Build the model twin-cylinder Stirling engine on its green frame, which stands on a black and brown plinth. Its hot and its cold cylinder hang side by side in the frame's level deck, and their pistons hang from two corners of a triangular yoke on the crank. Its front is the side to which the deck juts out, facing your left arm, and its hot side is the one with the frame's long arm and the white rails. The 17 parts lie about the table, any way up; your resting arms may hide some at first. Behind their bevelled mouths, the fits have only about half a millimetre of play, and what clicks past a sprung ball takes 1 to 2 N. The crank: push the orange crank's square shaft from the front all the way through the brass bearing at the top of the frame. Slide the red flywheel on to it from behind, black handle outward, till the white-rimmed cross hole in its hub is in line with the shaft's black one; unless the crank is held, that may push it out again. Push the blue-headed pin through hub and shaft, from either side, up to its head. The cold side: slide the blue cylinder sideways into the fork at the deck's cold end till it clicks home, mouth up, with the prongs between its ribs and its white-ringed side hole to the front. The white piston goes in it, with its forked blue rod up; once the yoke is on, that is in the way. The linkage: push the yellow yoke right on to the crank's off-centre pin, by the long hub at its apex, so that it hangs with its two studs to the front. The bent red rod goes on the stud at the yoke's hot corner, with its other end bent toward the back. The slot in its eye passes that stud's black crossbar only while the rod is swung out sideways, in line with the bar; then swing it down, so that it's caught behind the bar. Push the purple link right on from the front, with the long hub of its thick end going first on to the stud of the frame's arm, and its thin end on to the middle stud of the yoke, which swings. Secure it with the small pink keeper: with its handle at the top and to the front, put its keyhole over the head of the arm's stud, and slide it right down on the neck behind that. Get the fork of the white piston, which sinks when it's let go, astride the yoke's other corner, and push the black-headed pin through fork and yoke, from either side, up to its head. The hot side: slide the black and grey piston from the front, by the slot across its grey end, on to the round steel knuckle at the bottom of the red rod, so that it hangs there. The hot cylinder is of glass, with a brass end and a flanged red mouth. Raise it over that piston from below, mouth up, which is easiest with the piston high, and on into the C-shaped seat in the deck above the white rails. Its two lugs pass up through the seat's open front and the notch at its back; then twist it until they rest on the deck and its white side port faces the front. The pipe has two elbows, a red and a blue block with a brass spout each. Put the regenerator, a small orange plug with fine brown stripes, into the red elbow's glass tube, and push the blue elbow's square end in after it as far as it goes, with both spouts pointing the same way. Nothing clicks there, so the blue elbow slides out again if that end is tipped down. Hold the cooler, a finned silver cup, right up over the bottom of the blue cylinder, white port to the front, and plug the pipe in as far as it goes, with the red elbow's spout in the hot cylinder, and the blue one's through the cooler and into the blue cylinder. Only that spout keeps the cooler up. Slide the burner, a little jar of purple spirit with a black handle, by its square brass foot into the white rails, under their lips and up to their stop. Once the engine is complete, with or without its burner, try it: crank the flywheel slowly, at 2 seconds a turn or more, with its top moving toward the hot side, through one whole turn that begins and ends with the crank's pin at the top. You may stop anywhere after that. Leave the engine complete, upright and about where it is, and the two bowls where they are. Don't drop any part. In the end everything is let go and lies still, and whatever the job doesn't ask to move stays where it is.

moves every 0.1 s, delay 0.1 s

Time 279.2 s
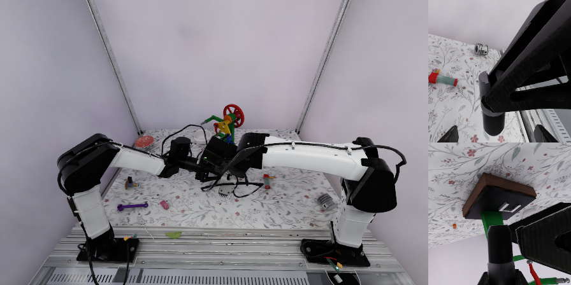C540 R514618353493574567403479514021 L508622348596516476483465408065

L511504502
L508504504
L505504504
L504503505
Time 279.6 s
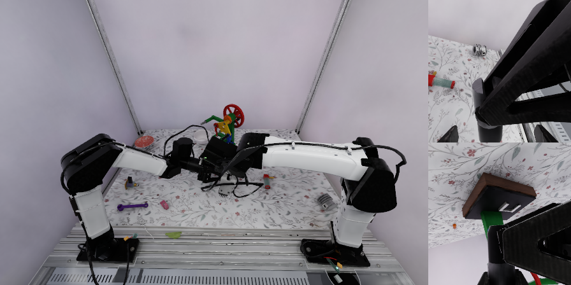C540 R514618353493574567403479514021 L510622348596516476482465408065

L504504504
L504504504
L504503504
L502502502
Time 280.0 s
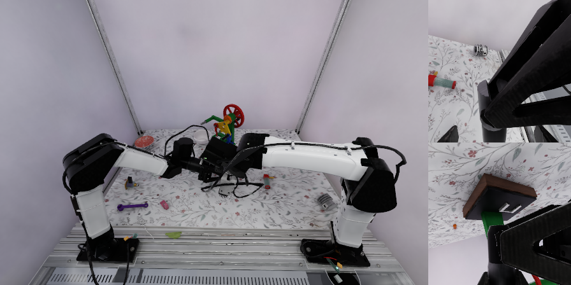C540 R514618353493574567403479514021 L510623348596516476483465408065

hold
hold
L500500499500500500460
L500500500500500500460
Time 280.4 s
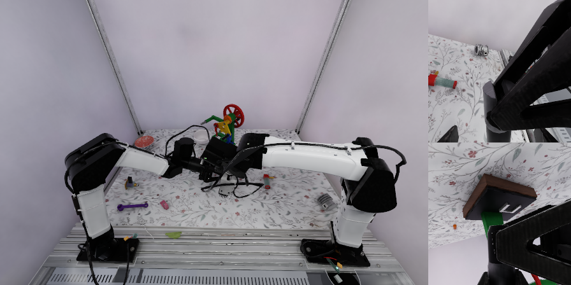C540 R514618353493574566403479514021 L511623349596516476483464408058

L500500500500500500460
L500500500500500500473
L500500500500500500479
L500500500500499500481
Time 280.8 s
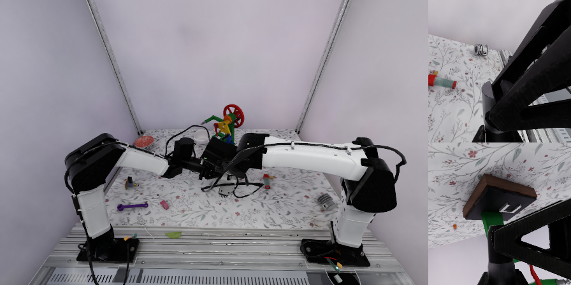C540 R514618353493574566403479514021 L511623349596516476483464408020

L500500500500499500481
L500500500500499500481
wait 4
R500499500500500500515
R500499500500500500515
R500499500500500500515
L498501499
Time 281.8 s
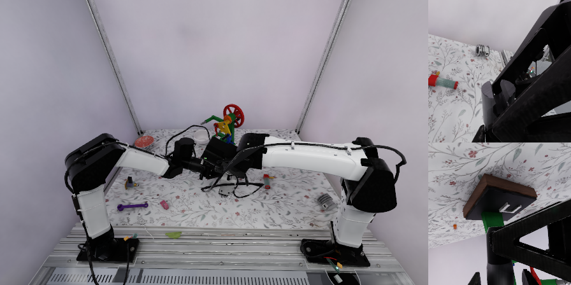C540 R514618353493574566403479514035 L511623349596516477484464408020

L497501499
L497501499
L498501499
R500497497 L498500499
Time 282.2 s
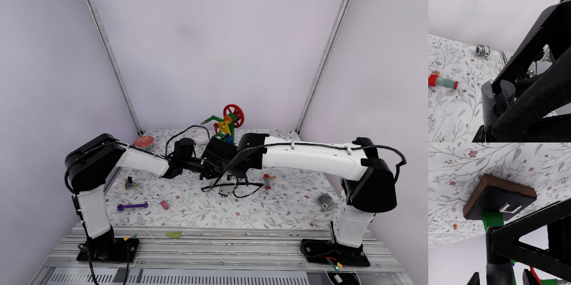C540 R514618353493574566403479514036 L511623349596516477484464408020

R500494494 L498500499
R501489490 L498500499
R502484487
R503473482 L499499498
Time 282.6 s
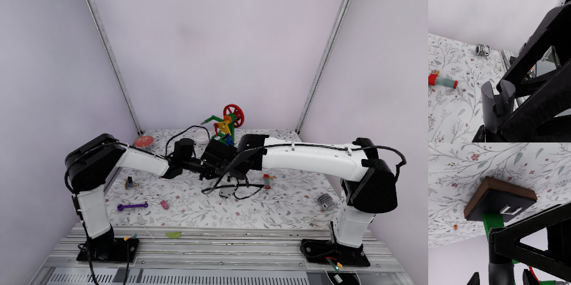C540 R514618351494575566403481513036 L511623349596516477484464408020

R504464477
R505469483501502502500 L496500510503497500490
R507479491501503501500 L493501521505492499490
R509489499501503499500 L489502535508486498490
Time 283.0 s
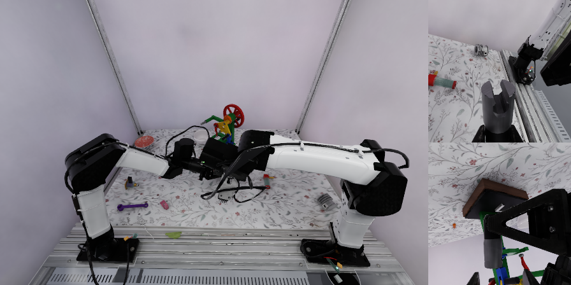C540 R512612344491576565403479511036 L511623349596516477483465408020

R508491503502503500500 L486503548510480497490
R505490504502503501500 L489500543510482497490
R504490504503503502500 L490499545511481496490
R503490504503502502500 L490500547512479496490
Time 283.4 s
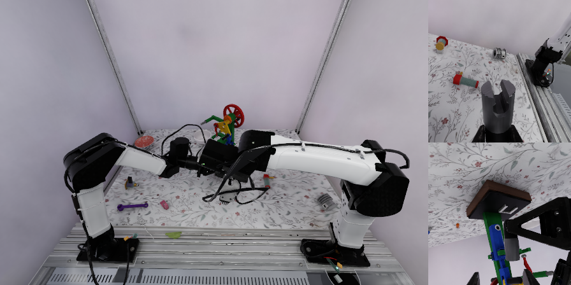C540 R514611343493576564403481512036 L507624358598516490495471405020

R503492504502502501500 L488502553513476496490
R502494503 L487504558513473496490
R502495502 L487505559512472496490
R502498502 L486504558513472496490
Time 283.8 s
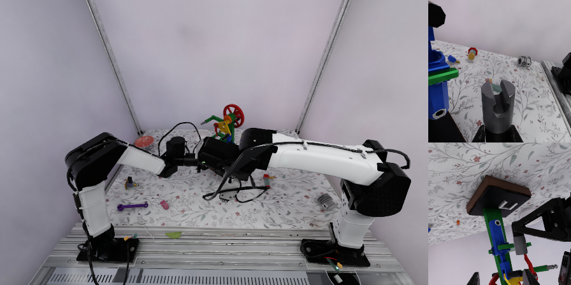C540 R514609344493575566403479513036 L504624369599513509511481402020

R502501501 L486502556512472495490
L486501552511474495490
L487499547510477495490
L489497541509480496490
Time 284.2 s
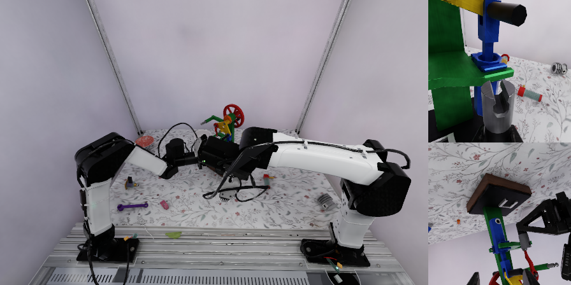C540 R514609344493575566403479513036 L502626381595509530531489405020

L490494537509483496490
L492492533508485496490
L493491531508487496490
L494489529507488495490
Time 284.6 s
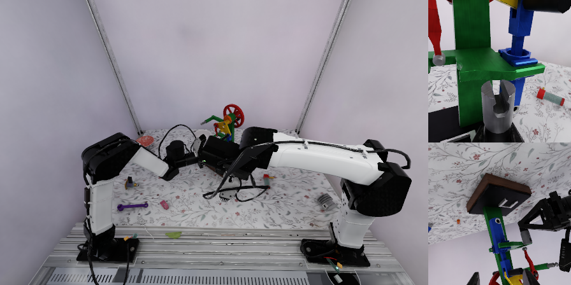C540 R514609344493575566403479513036 L500629386591507540541492409020

L494489528507489495490
R500502500 L494489528507489495490
R500502500 L494489527507489496490
L494489524506491496490
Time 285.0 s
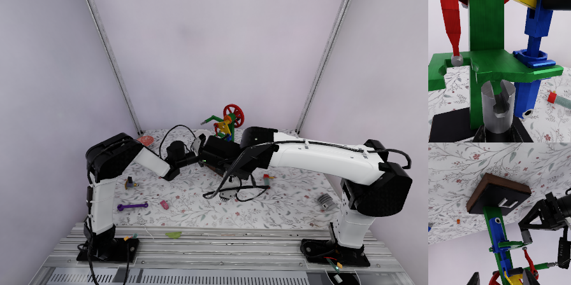C540 R514609344493575566403479513036 L499629390589505545546494411020

R500502500 L495489520505492496490
R500502500 L495489518505493496490
L496489517504494497490
R500502499 L497490516504494497490
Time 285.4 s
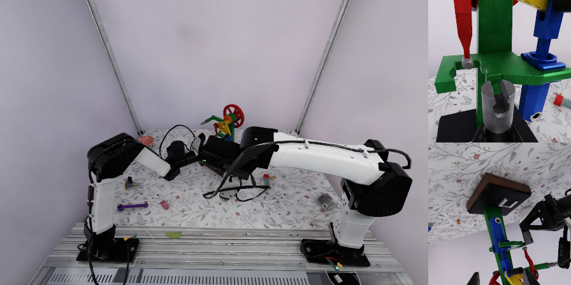C540 R514609344493575566403479514036 L499629392588504548548495412020

L497490516504494497490
L497492514503495497490
L497496509502497498490
L498498504
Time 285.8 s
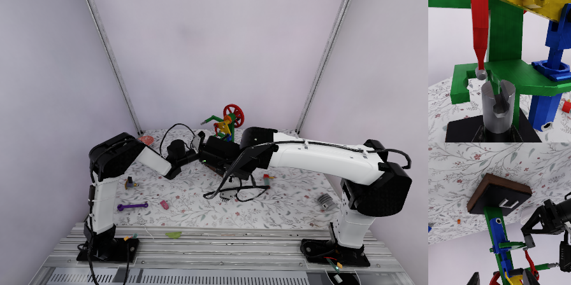C540 R515609344493575566403479514036 L498627395586501551551497414020

L500498501
L501498499
hold
hold
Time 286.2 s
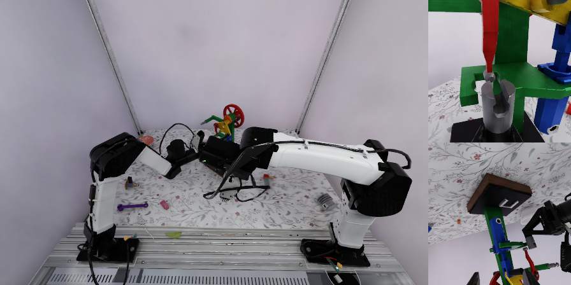C540 R515609344493575566403479514036 L498626396585500552552497415019

L501500498
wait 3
L503500501499497501490
L505499503499494502490
L507498504498492502490
L505499504498494502490
L505500500498496502490
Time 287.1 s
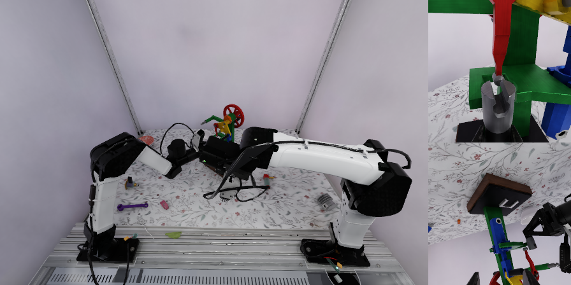C540 R515609344493575566403479514036 L498626398582500557557497418019

L503500499
L503499498
L503499498
L503498498
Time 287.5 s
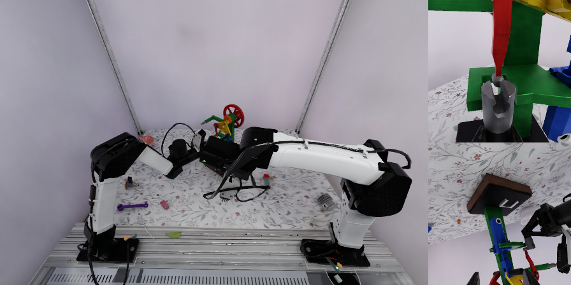C540 R515609344493575566403479514036 L498626398581501558558497419019

L502497498
L501495498
L501493499
L501491499
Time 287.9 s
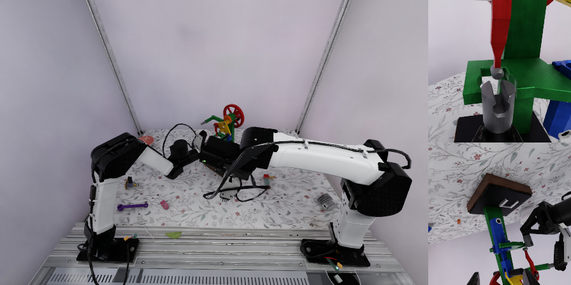C540 R515609344493575566403479514036 L499628398580504559559496420019

L501492499
L500493499
L500496499
hold
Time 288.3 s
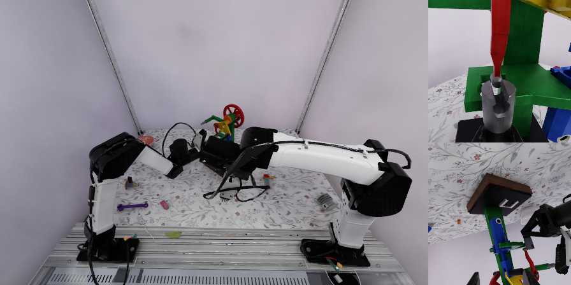C540 R515609344493575566403479514036 L499626398580503559559497420019

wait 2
L501500500
L502500502
L504500503
L505500503
L505503504500501501490
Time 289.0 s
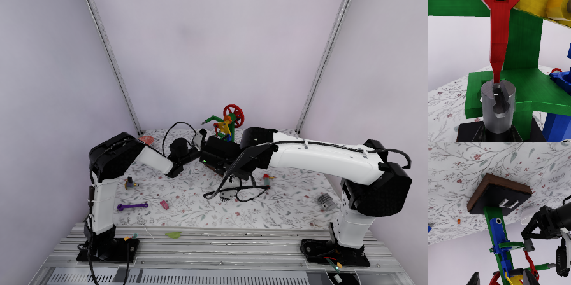C540 R515609344493575566403479514036 L499624398581502559559497420019

L505507504
L505510506
L506511507
L506510507
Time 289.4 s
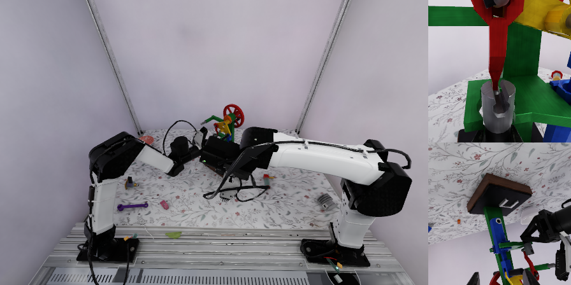C540 R515609344493575566403479514036 L500623399581501559559498419019

L505510506
L504509505
L503508504
L503509504
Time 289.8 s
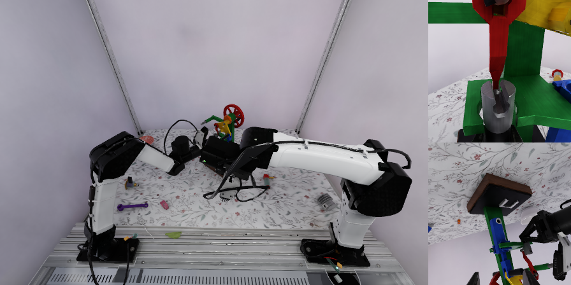C540 R515609344493575566403479514036 L501623400581502559559498419019

L503508504
L503508504
L502507503
L502507503
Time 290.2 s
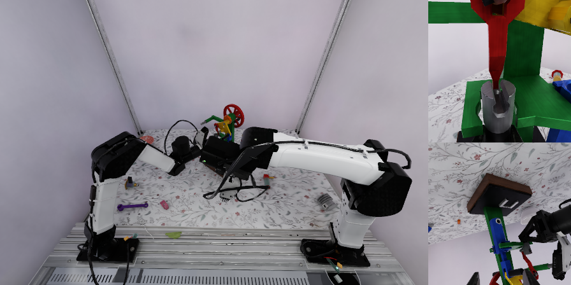C540 R515609344493575566403479514036 L501624400581501559559498419019

L502507503
L502507503
L501507503
L502508503
L501507503
L502507503
L502507503
L502507503
L500506501
L499504499498499502490
L499506498497499503490
L498508498495499504490
L498508498495500504490
L499508497495500504490
L499508497495500504490
L498508498496500504490
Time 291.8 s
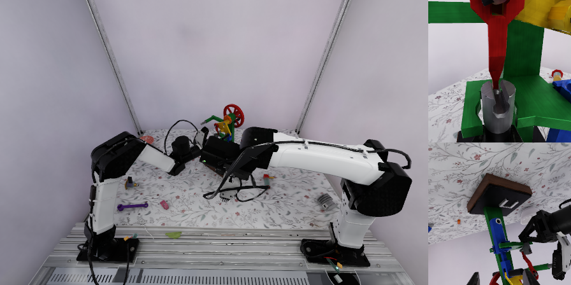C540 R515609344493575566403479514036 L501624400581502559559498419019

L499508498496500503490
L499508498496500503490
L499508498497499503490
L499508499497499502490
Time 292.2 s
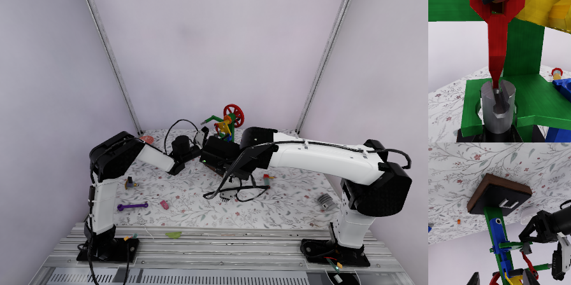C540 R515609344493575566403479514036 L501624400581504559559498419019

L499506499
L499503498
L499499499
L499498499
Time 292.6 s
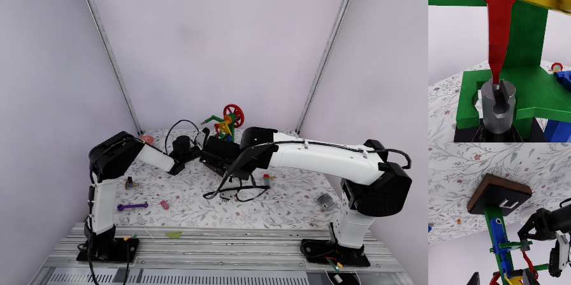C540 R515609344493575566403479514036 L501626400581508558559497419019

L499498499
L499499499
L499498499
L499498499
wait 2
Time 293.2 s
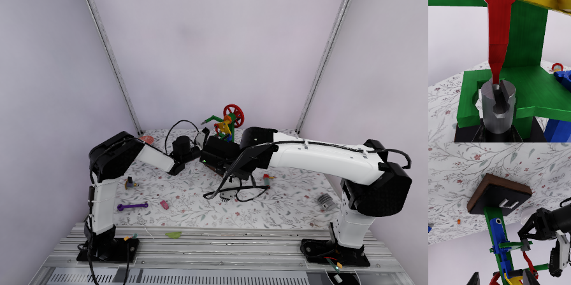C540 R515609344493575566403479514036 L501626399581507559559497419019

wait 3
L502500502
L503500504
L505500506
L507500507
L509500509
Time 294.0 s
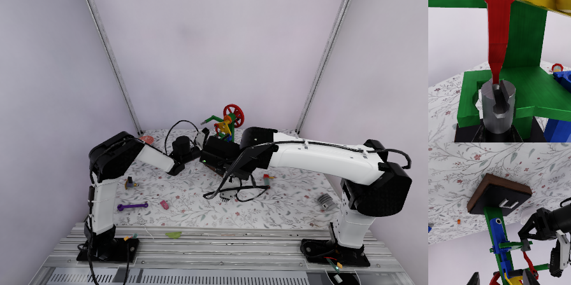C540 R515609344493575566403479514036 L501626399581507559559497419019

L510501511
L510504511
L509508511
L508507509
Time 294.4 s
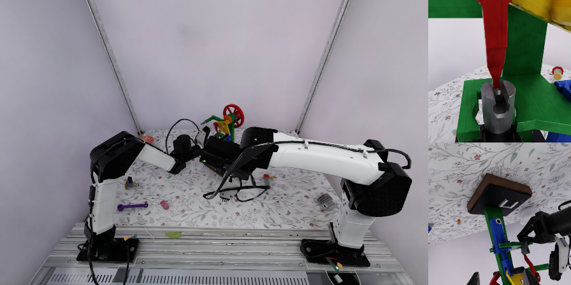C540 R515609344493575566403479514036 L502624401581506559559498419019

L507506508
L506506507
L506506506
L503506505
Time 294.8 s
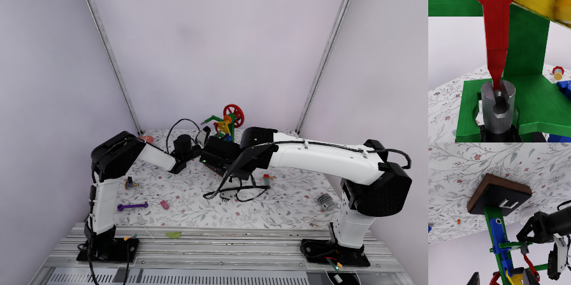C540 R515609344493575566403479514036 L503625401581506559559497419019

L500505503
L497504500
L495505498
L495505499
L495505499
L495505499
L495505499
L495505499
L495505499
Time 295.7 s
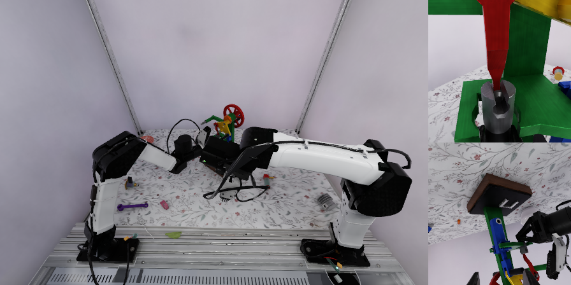C540 R515609344493575566403479514036 L503625401581505559559498419019

L496505499
L498503499
L499501499
hold
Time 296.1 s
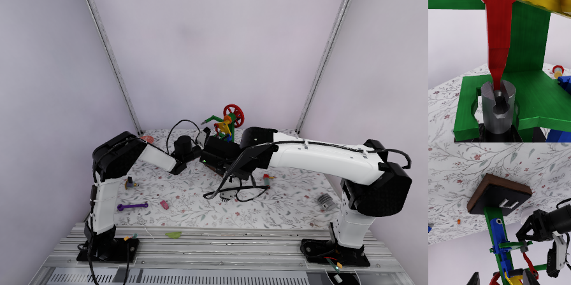C540 R515609344493575566403479514036 L503626401581506559559497419019

hold
hold
hold
hold
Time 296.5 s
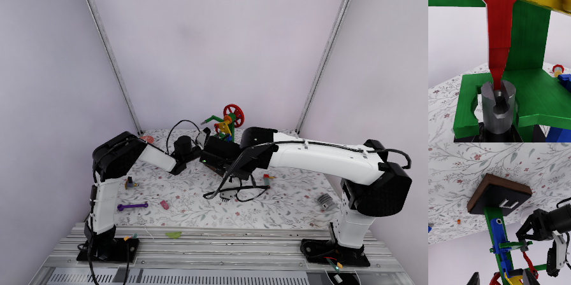C540 R515609344493575566403479514036 L502626401581506559559497419019

hold
L502500500
L505500501
L505500503
L505500505499500501490
L506500507
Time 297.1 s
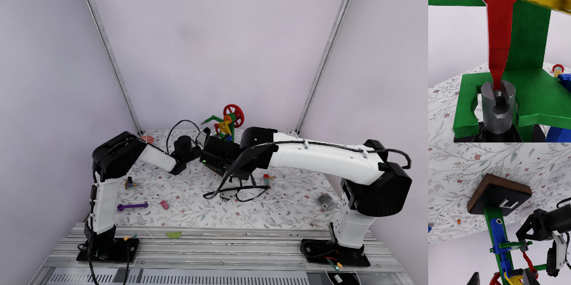C540 R515609344493575566403479514036 L502626401581507559559497419019

L507500508
L507499507
L506499507
L506499507
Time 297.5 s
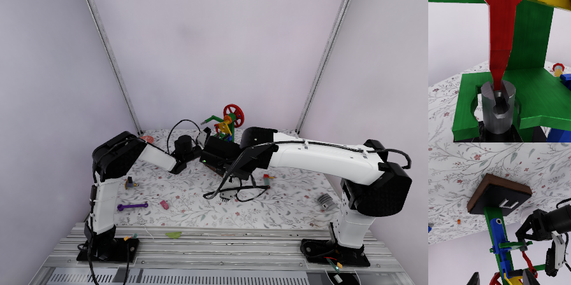C540 R515609344493575566403479514036 L503627401581508559559497419019

L505499507
L506499507
L505499506
L504499505
L502499504
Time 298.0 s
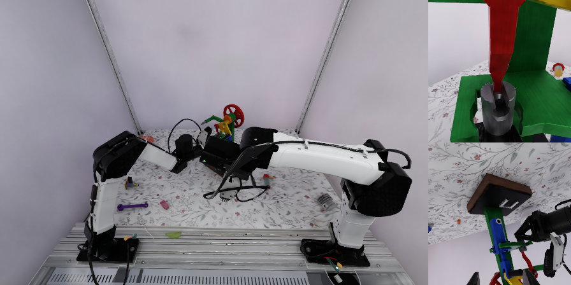C540 R515609344493575566403479514036 L504626402581509558559497419019

L502499504
L502499503
L502499503
L502499504
L501499504
L501499504
L501499504
L502499503
L502499503
L501500502500499501490
L501501502499499502490
L502502503498499503490
L502502504498499504490
L502503504498498504490
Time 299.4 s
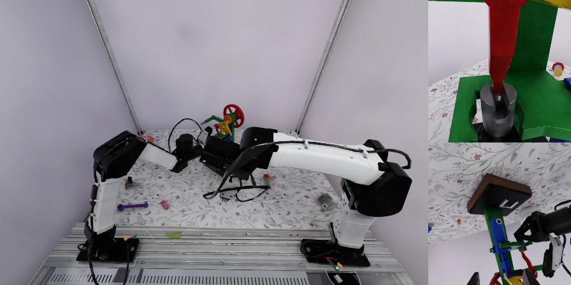C540 R515609344493575566403479514036 L504627402581510558558496419020

L501502503498498503490
L500502502499498503490
L499502502499498503490
L499503501499498502490
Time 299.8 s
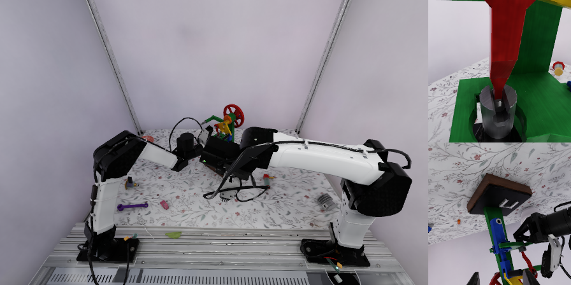C540 R515609344493575566403479514036 L505627403581511558558496419020

L499503501
L499503501
L499503500
L498502500
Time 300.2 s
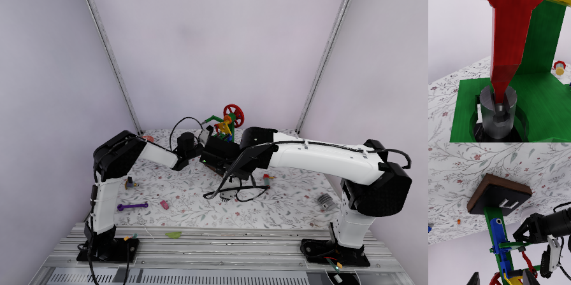C540 R515609344493575566403479514036 L505627403581512558559496419020

L498502500
L498502499
L499502499
L498502499
